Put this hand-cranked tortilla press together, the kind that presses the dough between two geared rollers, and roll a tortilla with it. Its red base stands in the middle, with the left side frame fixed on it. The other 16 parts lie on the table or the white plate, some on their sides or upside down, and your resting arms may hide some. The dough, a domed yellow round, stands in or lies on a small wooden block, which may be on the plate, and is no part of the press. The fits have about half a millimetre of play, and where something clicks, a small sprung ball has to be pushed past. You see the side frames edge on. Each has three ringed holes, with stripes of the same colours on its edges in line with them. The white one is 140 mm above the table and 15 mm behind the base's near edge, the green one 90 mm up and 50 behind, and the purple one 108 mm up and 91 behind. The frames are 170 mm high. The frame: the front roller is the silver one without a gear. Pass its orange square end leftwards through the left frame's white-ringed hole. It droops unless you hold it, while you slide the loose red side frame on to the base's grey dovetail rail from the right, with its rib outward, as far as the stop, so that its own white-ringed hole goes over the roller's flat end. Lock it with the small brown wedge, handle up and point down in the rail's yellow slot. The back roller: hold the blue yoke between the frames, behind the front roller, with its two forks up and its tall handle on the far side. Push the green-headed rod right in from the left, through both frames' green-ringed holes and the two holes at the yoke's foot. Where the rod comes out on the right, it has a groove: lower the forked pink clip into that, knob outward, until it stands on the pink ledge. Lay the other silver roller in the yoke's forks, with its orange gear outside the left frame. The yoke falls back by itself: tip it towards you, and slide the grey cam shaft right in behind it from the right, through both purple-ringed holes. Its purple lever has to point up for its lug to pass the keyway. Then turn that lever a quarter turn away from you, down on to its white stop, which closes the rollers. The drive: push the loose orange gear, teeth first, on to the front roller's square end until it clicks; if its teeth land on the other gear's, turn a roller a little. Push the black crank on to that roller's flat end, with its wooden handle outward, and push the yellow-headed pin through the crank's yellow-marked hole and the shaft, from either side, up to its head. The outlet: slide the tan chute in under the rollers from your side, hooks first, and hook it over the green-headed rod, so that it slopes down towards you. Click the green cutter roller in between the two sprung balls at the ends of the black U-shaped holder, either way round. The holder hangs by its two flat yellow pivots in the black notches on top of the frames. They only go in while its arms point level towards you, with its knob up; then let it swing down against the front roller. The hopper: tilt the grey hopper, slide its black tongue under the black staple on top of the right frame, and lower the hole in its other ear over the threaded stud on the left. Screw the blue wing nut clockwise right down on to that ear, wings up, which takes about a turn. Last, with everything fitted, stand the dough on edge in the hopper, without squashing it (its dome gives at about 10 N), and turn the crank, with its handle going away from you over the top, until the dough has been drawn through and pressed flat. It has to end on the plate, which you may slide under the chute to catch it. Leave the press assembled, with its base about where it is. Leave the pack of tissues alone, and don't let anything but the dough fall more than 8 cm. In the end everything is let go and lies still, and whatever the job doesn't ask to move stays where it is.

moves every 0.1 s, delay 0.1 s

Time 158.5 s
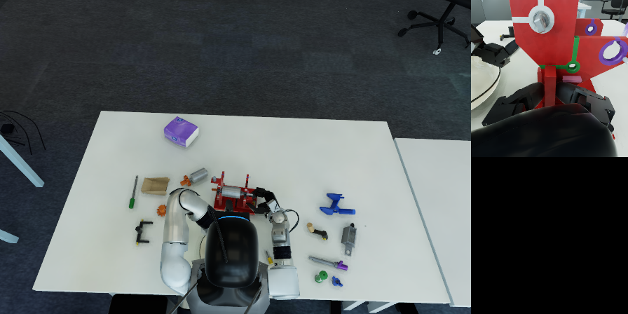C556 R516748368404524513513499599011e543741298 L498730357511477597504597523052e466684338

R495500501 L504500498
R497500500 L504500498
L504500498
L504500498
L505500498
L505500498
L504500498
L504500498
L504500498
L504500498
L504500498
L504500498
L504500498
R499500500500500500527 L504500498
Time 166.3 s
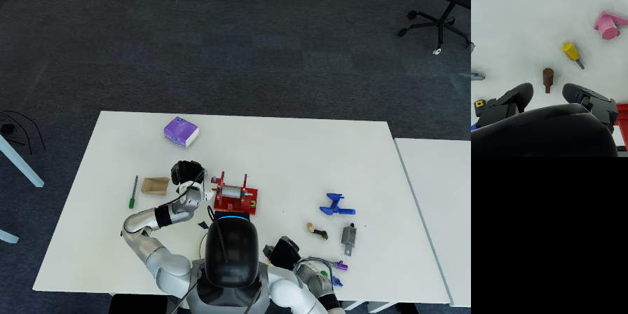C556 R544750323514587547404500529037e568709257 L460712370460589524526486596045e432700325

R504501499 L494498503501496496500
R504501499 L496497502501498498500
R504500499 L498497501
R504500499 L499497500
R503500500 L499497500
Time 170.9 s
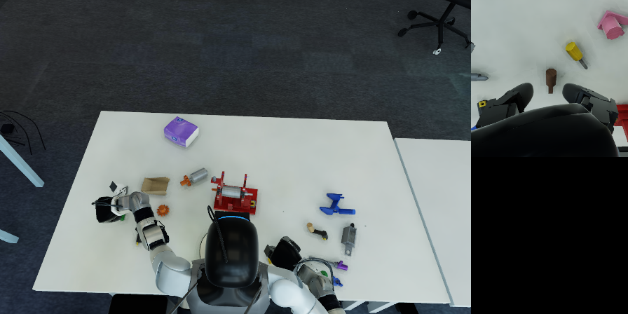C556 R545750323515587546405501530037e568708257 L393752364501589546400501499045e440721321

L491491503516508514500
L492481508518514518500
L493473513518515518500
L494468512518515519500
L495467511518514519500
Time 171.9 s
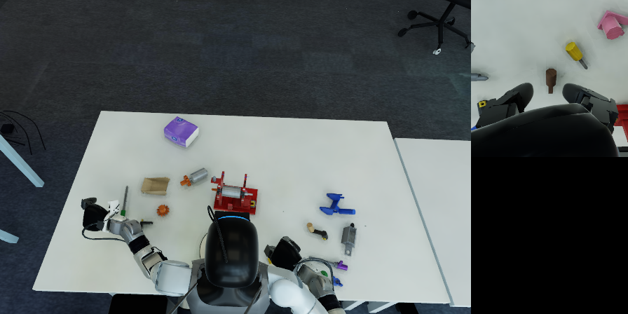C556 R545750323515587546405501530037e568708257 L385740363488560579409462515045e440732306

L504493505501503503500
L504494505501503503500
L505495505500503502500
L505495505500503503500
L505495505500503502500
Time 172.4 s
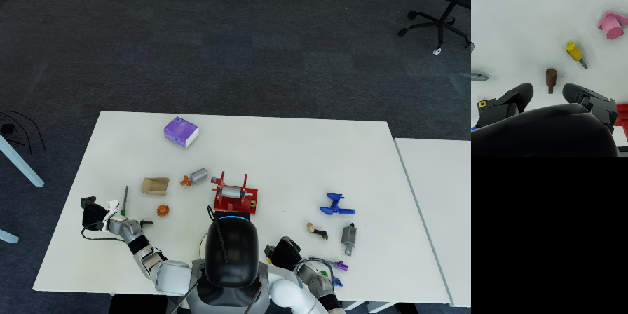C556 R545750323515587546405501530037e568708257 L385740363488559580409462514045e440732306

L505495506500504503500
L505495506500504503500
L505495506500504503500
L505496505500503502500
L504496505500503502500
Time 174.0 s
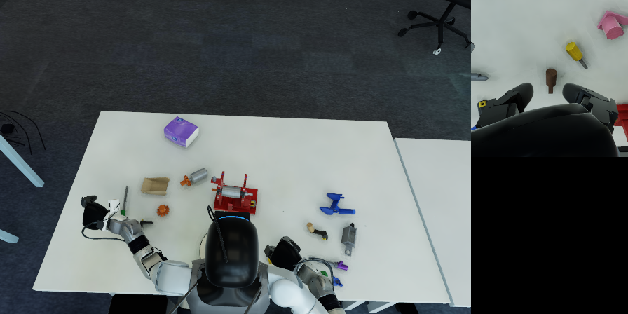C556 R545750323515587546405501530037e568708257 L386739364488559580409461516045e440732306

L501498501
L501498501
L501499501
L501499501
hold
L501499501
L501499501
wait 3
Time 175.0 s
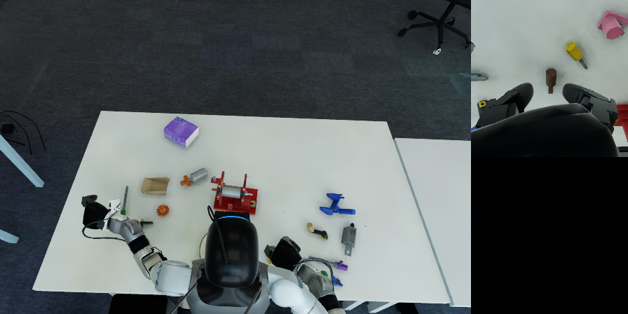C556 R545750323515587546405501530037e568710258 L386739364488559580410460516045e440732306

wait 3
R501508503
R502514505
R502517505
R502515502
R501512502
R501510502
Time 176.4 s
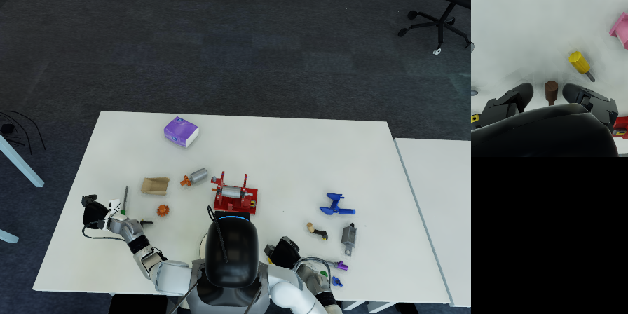C556 R546759326514588546405500531037e568715260 L386739364488559580410460516045e440732305

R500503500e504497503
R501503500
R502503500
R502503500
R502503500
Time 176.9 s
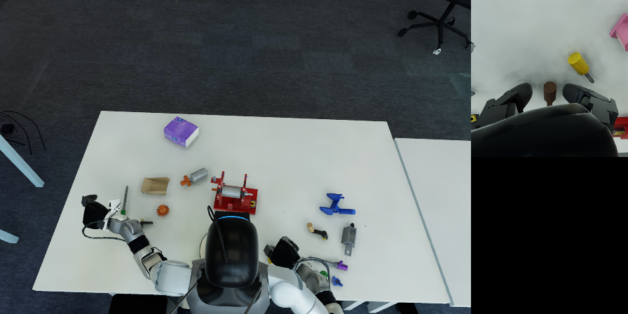C556 R545759326514587547405499530039e568714261 L386739364488559580410460516045e440732305

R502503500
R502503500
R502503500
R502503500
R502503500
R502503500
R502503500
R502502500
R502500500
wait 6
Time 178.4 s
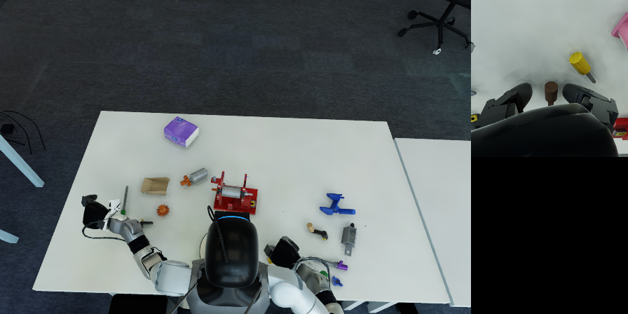C556 R546759326515587546405500530039e569714261 L386739364488559580410460516045e440732305

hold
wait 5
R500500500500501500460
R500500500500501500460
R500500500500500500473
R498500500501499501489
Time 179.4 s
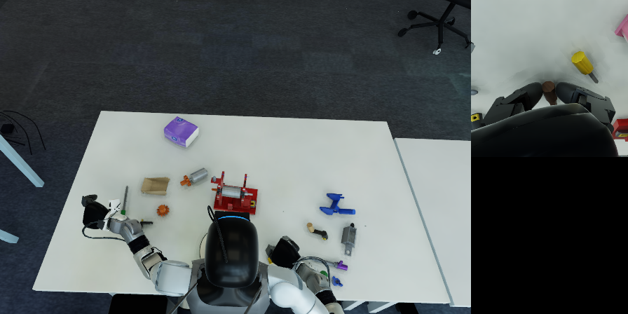C556 R546759327517587546405502531015e569714261 L386739364488559580410460516045e440732305

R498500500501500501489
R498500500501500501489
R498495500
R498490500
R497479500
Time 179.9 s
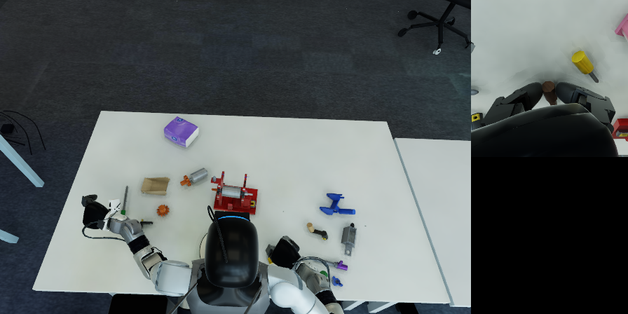C556 R547757326518587546405502532015e569712261 L386739364488559580410460516045e440732305

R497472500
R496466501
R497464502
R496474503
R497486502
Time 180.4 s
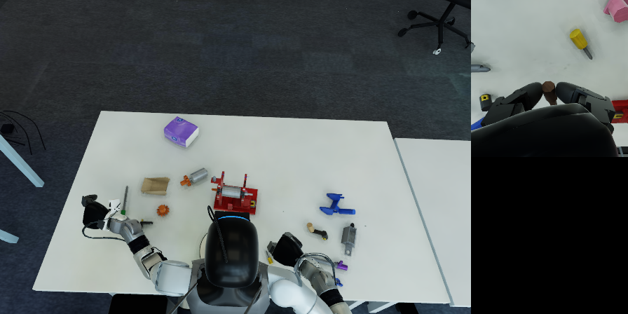C556 R546746326517587546405502531015e571706260 L386739364488559580410460516045e440732305

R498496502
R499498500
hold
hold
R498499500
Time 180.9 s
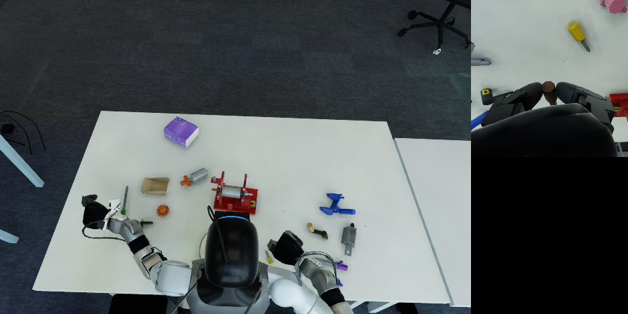C556 R546745327517587546405502532015e571705260 L386739364488559580410460516045e440732305

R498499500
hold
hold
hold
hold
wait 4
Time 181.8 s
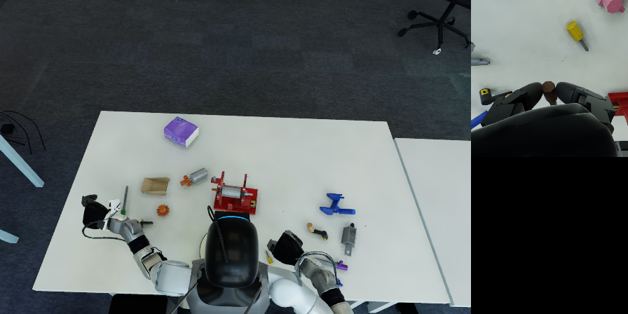C556 R546745327516587547405501531015e572707262 L386739364488559580410460516045e440732305

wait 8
R495501511497505505490
R490502521495511510490
R488504527493515514490
R490509525490517515490
R490509523489516516490
R490508523488516516490
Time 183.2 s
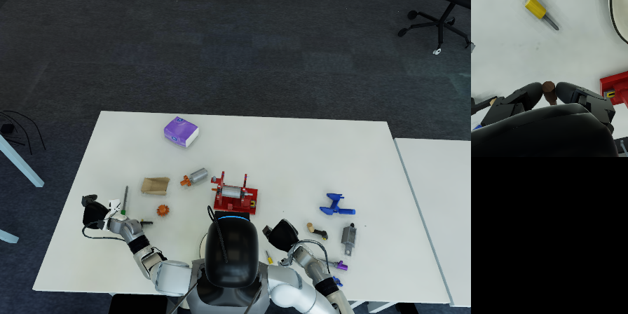C556 R541745338506592540414485548015e572715270 L386739364488559580410460516045e440732305

R490507521488515515490
R490505521488514515490
R491503519488514515490
R491500519489514515490
R491498519489514515490
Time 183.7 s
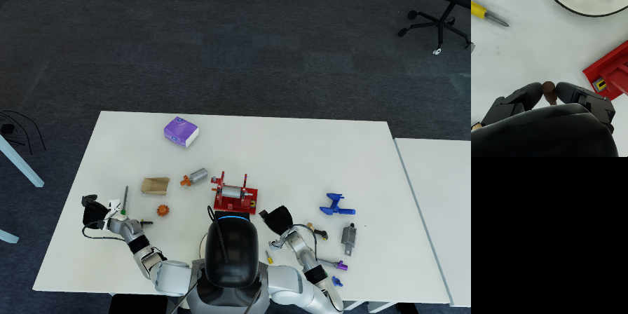C556 R535746348489596525431474568015e569726281 L386739364488559580410460516045e440732305

R491496519489513514490
R491495518489513514490
R492494517489513514490
R493493517489513514490
R493492517489513514490
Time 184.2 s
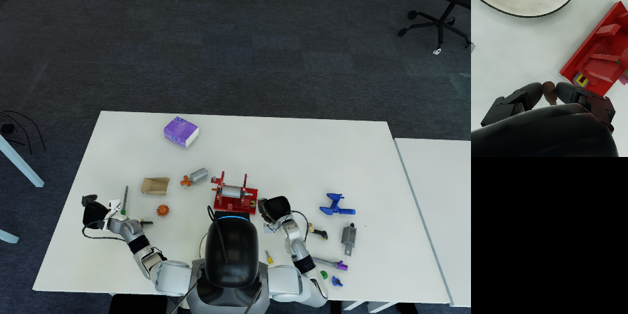C556 R530743357467594513455472585015e562733292 L386739364488559580410460516045e440732305

R493492516489513515490
R494492516489513514490
R494492516489513514490
R495492516489513514490
R495493515489513514490
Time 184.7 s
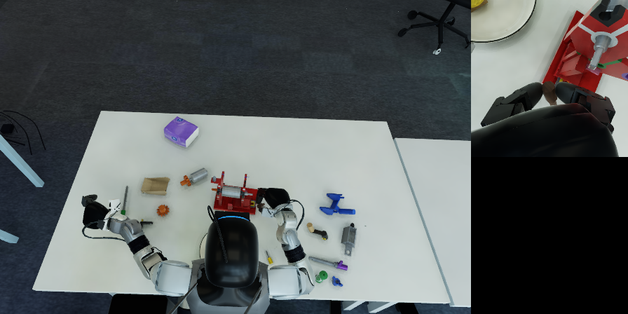C556 R526740363449586506475478594015e555735300 L386739364488559580410460516045e440732305

R496494514489513514490
R497494514489513514490
R498495513489513514490
R500496513489514513490
R500498512489513513490
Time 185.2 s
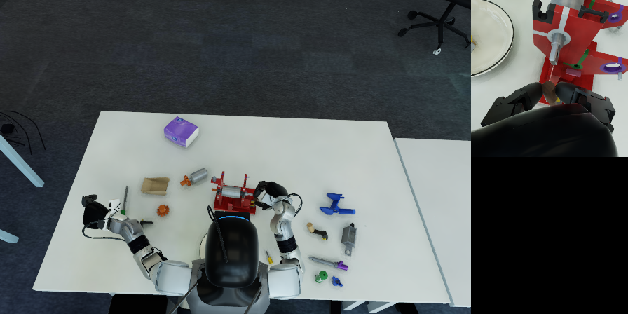C556 R524739367430571502496493600015e549736307 L386739364488559580410460516045e440732305

R501498509493510507490
R501499507493509508490
R500499507492510509490
R499501507491512512490
R501503507490512512490
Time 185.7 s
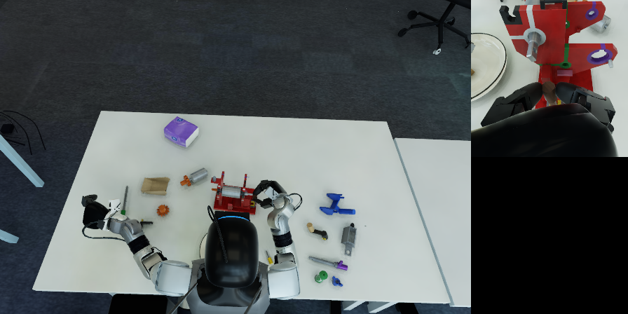C556 R523740369419558504511510599015e545736310 L386739364488559580410460516045e440732305

R501502505494509508490
R501498505498504502490
R499496503
R500495503
R500495503
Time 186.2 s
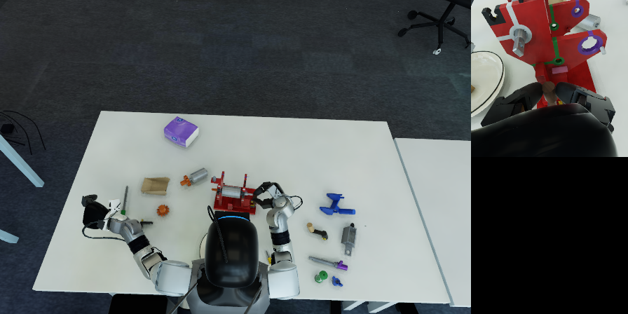C556 R523742370415552506518518597015e543736311 L386739364488559580410460516045e440732305

R500495503
R500495503
R500495503502500498490
R500495503502500498490
R500496503
R500496503
R500496502
R500497502
R500497502
R500497502
R500497502
R500497502
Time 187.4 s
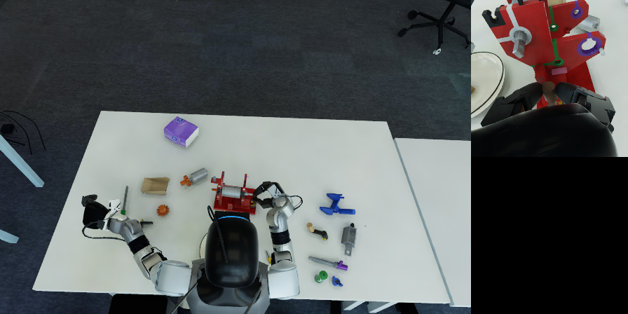C556 R523741370415552507518518597015e543736311 L386739364488559580410460516045e440732305

R500497502
R500498501
hold
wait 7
R499504501500499502490
R498508501499498503490
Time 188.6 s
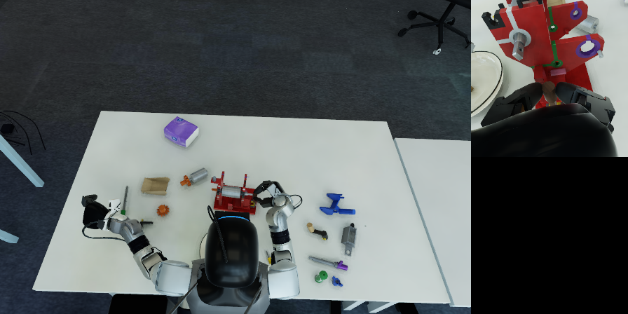C556 R523741370416553507518516597015e543736312 L386739364488559580410460516045e440732305

R497512501498497505490
R495514500497497506490
R496510499498498505490
R497507499499499504490
R497506499
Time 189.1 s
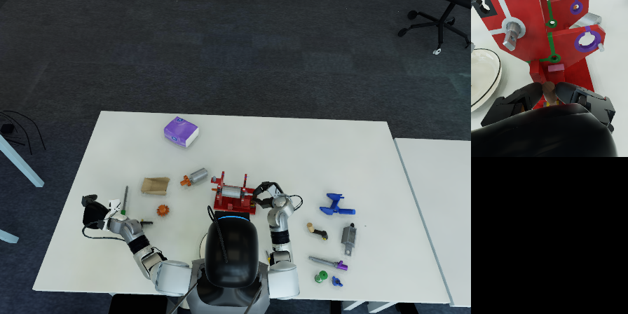C556 R523745371413550504515518597015e542736311 L386739364488559580410460516045e440732305

R497506499
R498506498
R499507498
R499508498
R499509498
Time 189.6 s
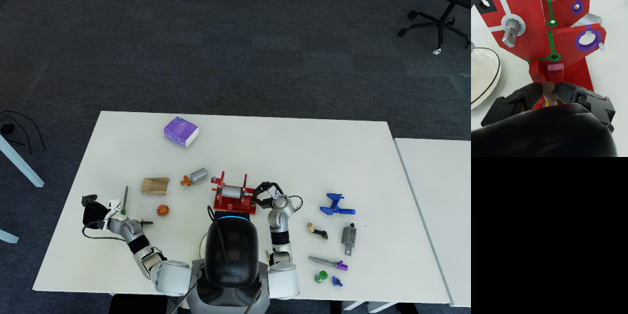C556 R523745371413549504514516598015e542737310 L386739364488559580410460516045e440732305

R499510499
R498511498497501501490
R498512498497501501490
R498512496496501501490
R499511495496501501490
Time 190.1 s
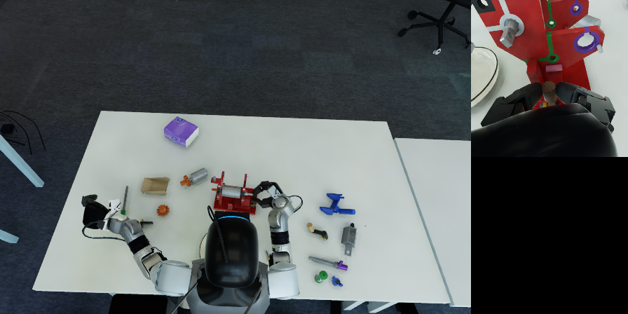C556 R522745372413549505514514598015e541737310 L386739364488559580410460516045e440732305

R499511495495501502490
R499511495495501502490
R499511495495501502490
R499512495495501502490
R499511495495501502490
R499511495495500502490
R499512495495500502490
R499511495495500502490
R499511495495501501490
R499511495495501501490
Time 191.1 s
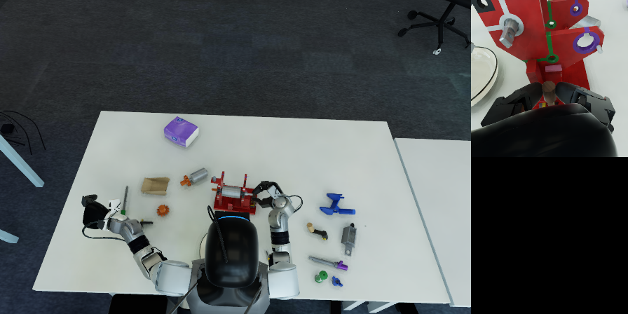C556 R522745372413548505514514598015e541737310 L386739364488559580410460516045e440732305

R499511495495501501490
R499511495495501501490
R499511495495501501490
R499509495497501501490
R499506495499501502490
R499504494501500502490
R498502495502500502490
R497500495502499503490
R498498496503500503490
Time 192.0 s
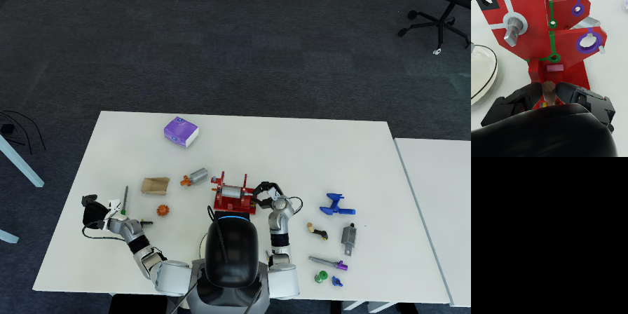C556 R522745371413549507514510598015e541738308 L386739364488559580410460516045e440732305

R498499497502499503490
R497499498
R496500499
R496502499
R497503498
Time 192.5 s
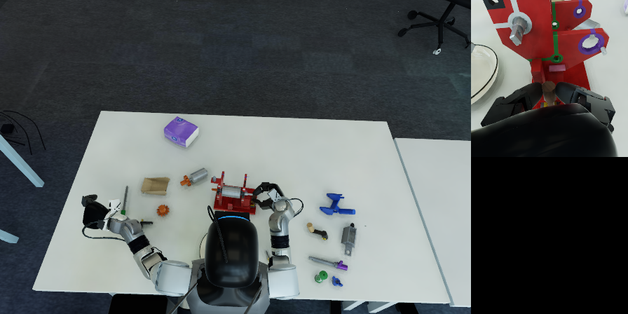C556 R522745371413548508514508599015e541738307 L386739364488559580410460516045e440732305

R497504497
R498505498
R499505499
R499506499
R499507499
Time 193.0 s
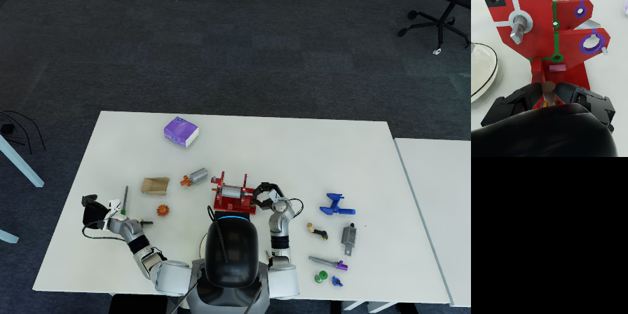C556 R522745371412547508513507599015e540738307 L386739364488559580410460516045e440732305

R498508499
R497509499
R498509498497501501490
R498509497497501501490
R498508496497501502490
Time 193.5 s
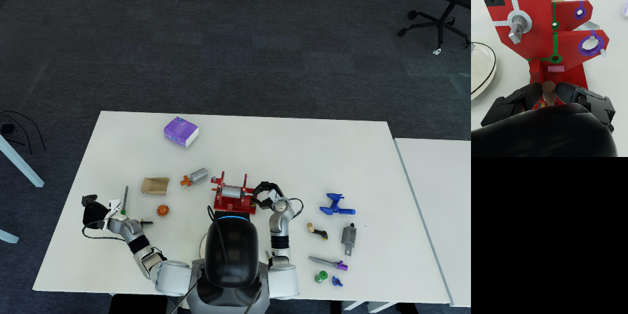C556 R522745372412547509513505599015e540738307 L386739364488559580410460516045e440732305

R499508496497501502490
R499508496496501502490
R498508496496500502490
R498508496496500502490
R498508496496500502490
R498508496496501502490
R499508496496501502490
R499508496497501502490
R499508496497500502490
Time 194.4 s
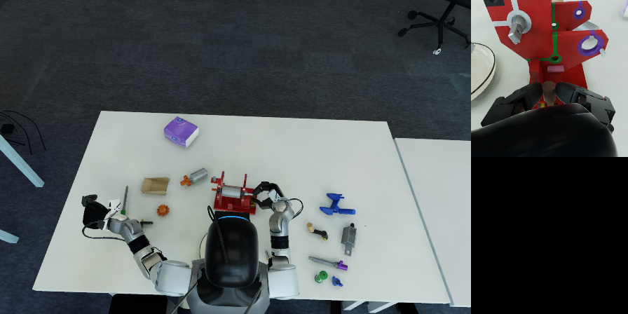C556 R522745372412547510513505599015e540738307 L386739364488559580410460516045e440732305

R499508496497500501490
R499508496496500501490
R499508497496501501490
R499505496496500501490
R499503495496500502490
R499501495497500502490
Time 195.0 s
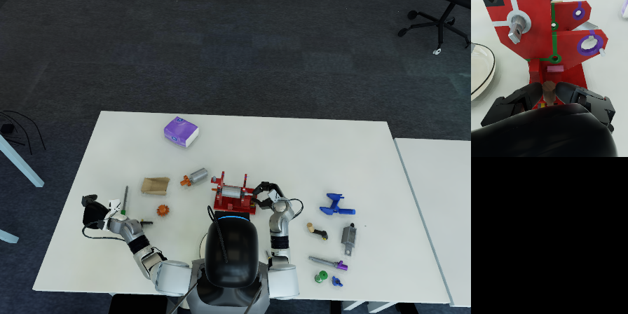C556 R522745372412546510514506599015e540739307 L386739364488559580410460516045e440732305

R499499495497500501490
R499498496
R499497497
R499497498
R500498500
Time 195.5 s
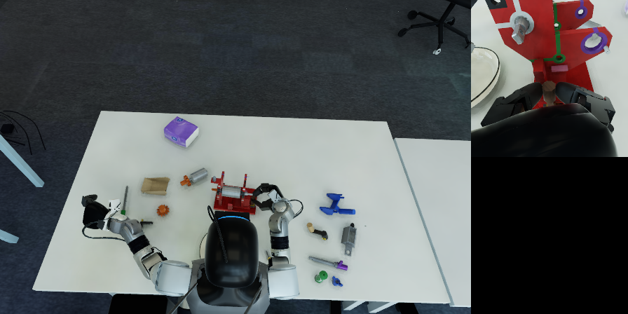C556 R522745370411545508514510598015e540739307 L386739364488559580410460516045e440732305

hold
hold
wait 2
R500498501504500501490
R501498501506500501490
R500499501505500502490
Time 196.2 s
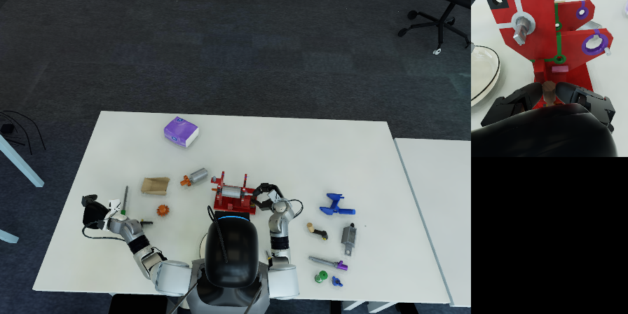C556 R522745370412546509514507599015e540739306 L386739364488559580410460516045e440732305

R499498501503499502490
R498498500
R498499500
hold
hold
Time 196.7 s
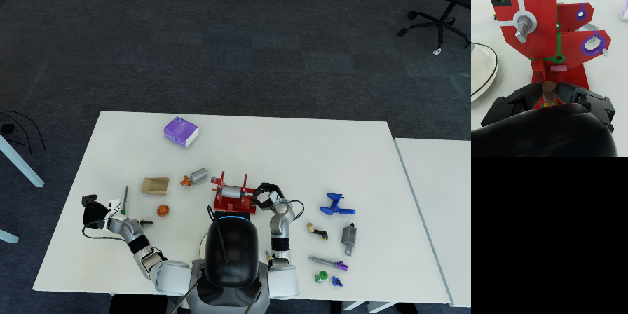C556 R522745371411545510514505599015e540739305 L386739364488559580410460516044e440732305

hold
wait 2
R498500500
R498501500
R499502500
R499503499
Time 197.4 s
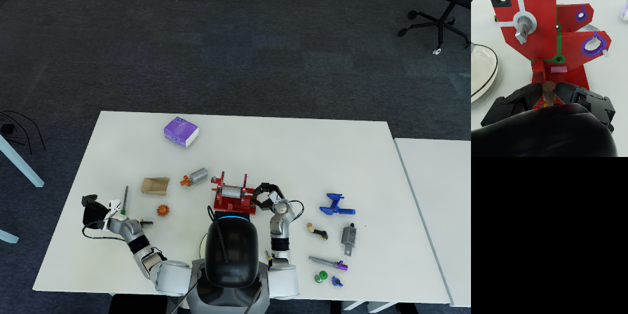C556 R522745371411545510513504599015e540739305 L386739364488559580410460516044e440732305

R500503499
R500503499499501500490
R500503500
R500504500
R500504500
R500505501
